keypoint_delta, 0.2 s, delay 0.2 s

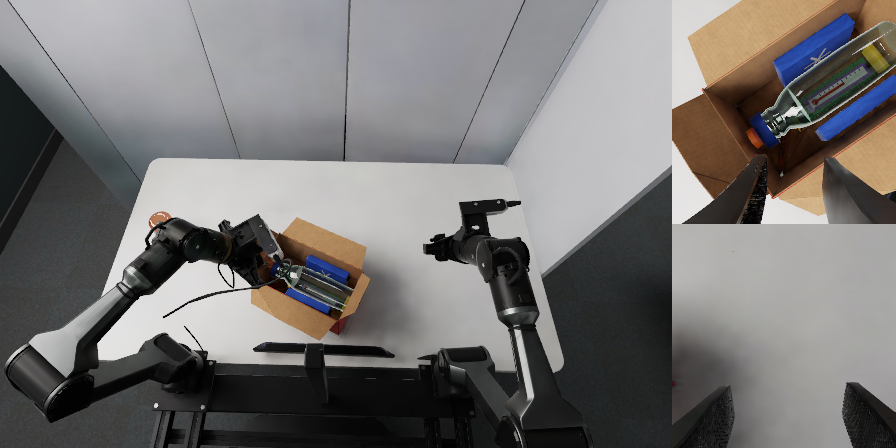R 256 715 381, -2 83 55, 100 -1 5, 60. L -164 737 357, 37 88 28, 55 3 -83, 29. Camera 978, 0 86 51, 100 0 0

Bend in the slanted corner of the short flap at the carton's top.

R500500500496500500505500500 L479473493510481552479484535
